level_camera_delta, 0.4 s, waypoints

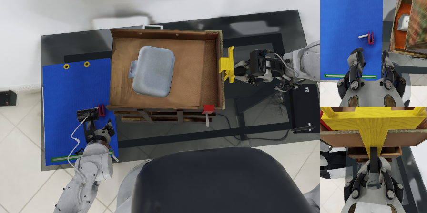R 252 790 278, -84 54 3, 3 -1 100, 17. L -226 955 133, -11 74 66, 99 0 17, 49. Camera 1056, 0 98 20, 100 0 0

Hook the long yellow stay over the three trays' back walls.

R499508499500500500483 L500500500500500500501
